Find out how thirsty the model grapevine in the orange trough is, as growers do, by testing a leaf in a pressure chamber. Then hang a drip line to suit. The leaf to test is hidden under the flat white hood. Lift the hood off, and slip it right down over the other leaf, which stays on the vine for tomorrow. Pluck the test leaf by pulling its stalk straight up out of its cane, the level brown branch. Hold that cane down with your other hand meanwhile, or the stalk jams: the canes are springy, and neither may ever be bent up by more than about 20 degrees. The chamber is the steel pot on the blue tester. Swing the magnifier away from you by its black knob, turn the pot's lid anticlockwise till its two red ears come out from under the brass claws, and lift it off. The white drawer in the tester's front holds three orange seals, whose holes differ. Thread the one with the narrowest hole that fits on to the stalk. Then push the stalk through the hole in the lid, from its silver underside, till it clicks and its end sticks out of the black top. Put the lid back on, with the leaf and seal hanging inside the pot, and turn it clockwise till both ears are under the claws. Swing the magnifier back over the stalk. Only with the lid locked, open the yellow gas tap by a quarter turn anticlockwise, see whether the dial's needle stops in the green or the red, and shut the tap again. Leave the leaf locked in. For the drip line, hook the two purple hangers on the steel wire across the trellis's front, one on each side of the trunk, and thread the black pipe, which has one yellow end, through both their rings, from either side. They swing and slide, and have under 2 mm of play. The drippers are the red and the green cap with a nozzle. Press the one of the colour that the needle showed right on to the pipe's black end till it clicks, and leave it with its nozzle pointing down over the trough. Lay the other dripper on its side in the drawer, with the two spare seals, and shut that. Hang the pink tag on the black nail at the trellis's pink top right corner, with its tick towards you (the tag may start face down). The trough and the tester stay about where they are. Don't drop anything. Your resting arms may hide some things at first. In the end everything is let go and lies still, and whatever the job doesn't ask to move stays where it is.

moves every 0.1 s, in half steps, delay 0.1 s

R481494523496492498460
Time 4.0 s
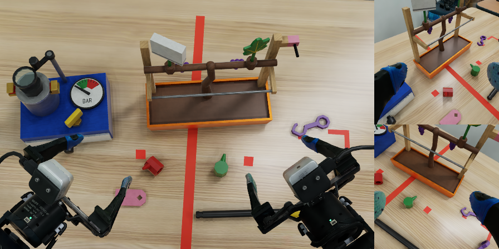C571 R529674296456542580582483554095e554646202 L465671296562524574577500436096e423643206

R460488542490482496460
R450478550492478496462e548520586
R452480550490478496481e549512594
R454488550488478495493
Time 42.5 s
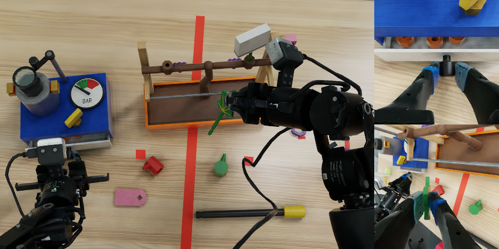C571 R511676320433566535573566517004e556653249 L437722309492563577599498512018e417651238

L504502466e502500468
L502502468
L501502474
L503502478
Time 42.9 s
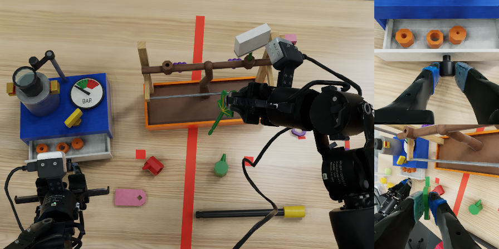C571 R511676320433566535573566517004e556653249 L437722304492563577599499511018e417651233

L503502482
L503502482
L505502480
L505504480e507502480
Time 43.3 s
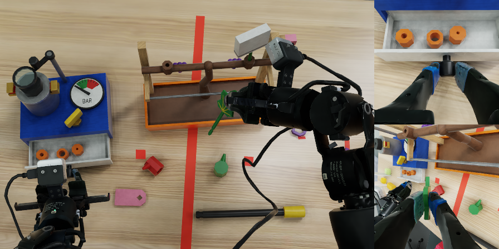C571 R511676320433566535573566517004e556653249 L437722301492563577599499511018e417650231

L503504484e507504480
L498502490498498502525
L498502494498500502525
L500502496500500500519
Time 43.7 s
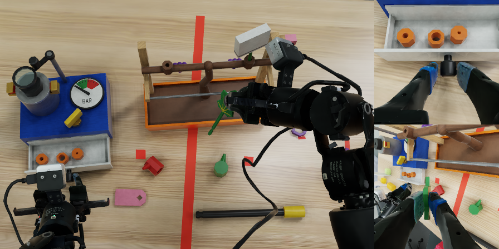C571 R511676320433566535573566517004e556653249 L437722299491563577599500512031e417650229

L502502496
hold
hold
hold
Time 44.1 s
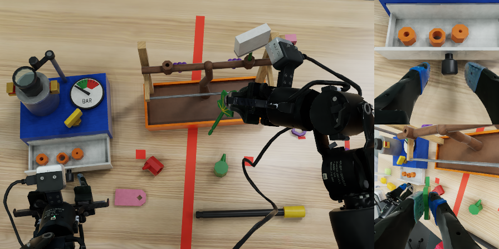C571 R511676320433566535573566517004e556653249 L437722298491563577599500512042e417650228

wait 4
L501482482498500500500
L504466464496500500500
L497456484482502497485
L489456515470502495485
L474456545470502497492e466470538
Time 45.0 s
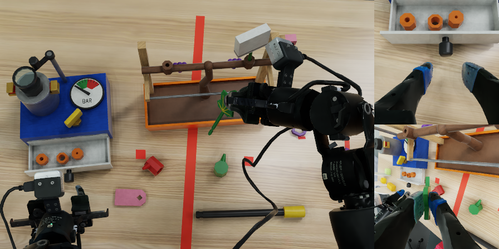C571 R511676320433566535573566517004e556653249 L438718292493572569599499512032e413645227

L469468554468502496500e478480543
L456486546474500497500
L454496540484500499500
L457508524484500499500
